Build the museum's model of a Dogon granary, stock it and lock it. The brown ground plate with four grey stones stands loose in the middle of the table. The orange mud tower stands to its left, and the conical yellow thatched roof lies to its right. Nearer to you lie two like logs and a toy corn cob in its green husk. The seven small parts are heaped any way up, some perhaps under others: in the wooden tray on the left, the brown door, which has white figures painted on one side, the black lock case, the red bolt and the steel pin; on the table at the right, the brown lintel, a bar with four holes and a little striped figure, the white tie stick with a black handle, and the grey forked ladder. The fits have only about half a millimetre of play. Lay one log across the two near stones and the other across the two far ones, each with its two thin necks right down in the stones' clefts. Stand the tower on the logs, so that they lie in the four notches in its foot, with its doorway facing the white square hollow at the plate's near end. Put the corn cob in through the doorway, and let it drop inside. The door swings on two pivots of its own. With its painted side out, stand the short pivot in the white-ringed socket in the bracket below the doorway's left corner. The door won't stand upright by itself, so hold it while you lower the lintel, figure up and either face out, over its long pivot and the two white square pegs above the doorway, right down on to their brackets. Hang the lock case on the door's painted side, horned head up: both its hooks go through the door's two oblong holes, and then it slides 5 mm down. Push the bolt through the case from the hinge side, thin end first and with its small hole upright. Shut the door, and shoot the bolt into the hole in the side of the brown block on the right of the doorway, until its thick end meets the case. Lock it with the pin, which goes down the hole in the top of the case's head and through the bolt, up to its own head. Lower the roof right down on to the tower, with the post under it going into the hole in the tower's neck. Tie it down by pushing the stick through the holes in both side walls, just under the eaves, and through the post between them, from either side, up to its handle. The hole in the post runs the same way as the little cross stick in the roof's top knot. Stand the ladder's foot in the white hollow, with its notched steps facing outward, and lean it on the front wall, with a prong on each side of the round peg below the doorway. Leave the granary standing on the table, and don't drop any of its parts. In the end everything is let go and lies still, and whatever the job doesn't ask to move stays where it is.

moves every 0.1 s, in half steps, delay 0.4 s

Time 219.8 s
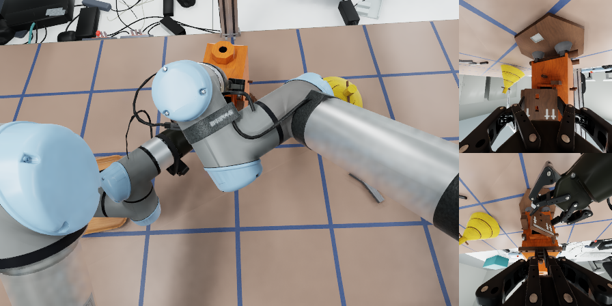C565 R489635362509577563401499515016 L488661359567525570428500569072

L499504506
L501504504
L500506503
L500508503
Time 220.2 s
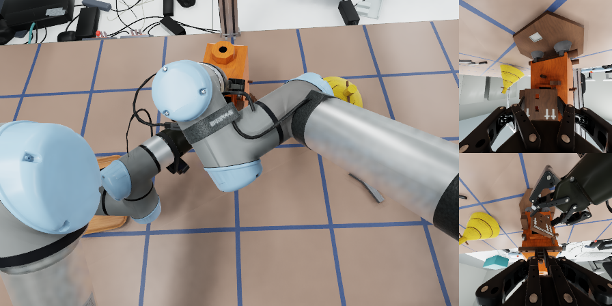C565 R489635362509577563401499514016 L488661360567525570428500569072

L500508503
L501508502
L501506502
L500504500
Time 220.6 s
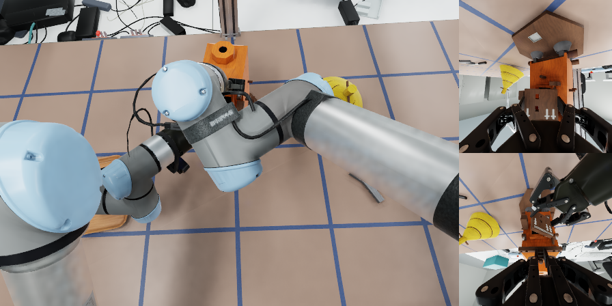C565 R489635362509577563401499514016 L488661361567525570428500569072

hold
hold
hold
hold
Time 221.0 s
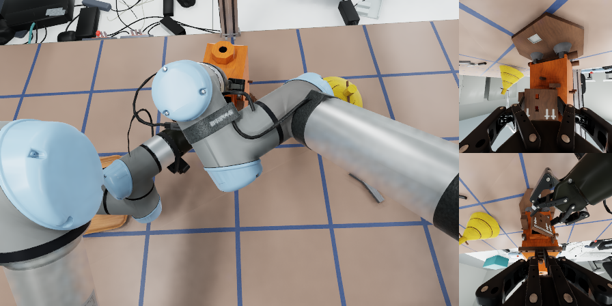C565 R489635362509577563401499514016 L488662361567525570428500569072

R499500498
R497500497499502498490
R496502495
R496502495
R496504495
R497504497
R499506498
R499508498
R500508500
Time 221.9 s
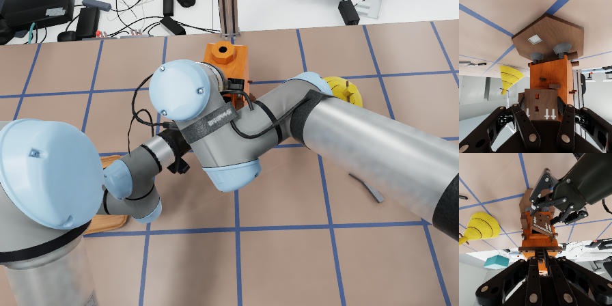C565 R488635362509577563401499515016 L488663361567525570428500569072

R500508500
R500508500
R500508500
R500508500
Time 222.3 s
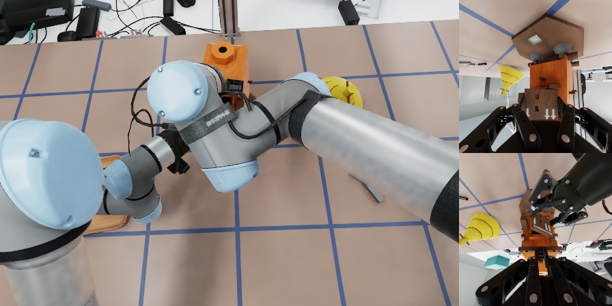C565 R488635362510577563401500515016 L488663361567525570428500569072

R500510500
R500510500
R502510499
R502510499
